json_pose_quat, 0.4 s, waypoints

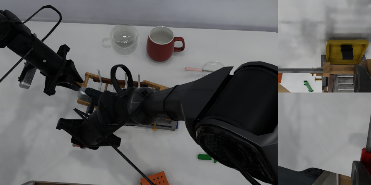R 241 139 92, 3 50 -87, -7 -87 -50, 12. L 397 171 112, -3 -53 -85, 100 -6 1, 14. Camera 8 -16 694, 54 3 -84, 5 -100 0
{"right": {"position": [0.241, 0.139, 0.092], "rotation": [0.257, -0.966, 0.039, -0.007], "gripper": 0.012}, "left": {"position": [0.397, 0.171, 0.112], "rotation": [0.192, 0.700, 0.658, -0.200], "gripper": 0.014}}

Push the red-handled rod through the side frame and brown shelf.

{"right": {"position": [0.284, 0.135, 0.093], "rotation": [0.256, -0.966, 0.039, -0.007], "gripper": 0.000}, "left": {"rotation": [0.191, 0.700, 0.658, -0.201], "gripper": 0.012}}
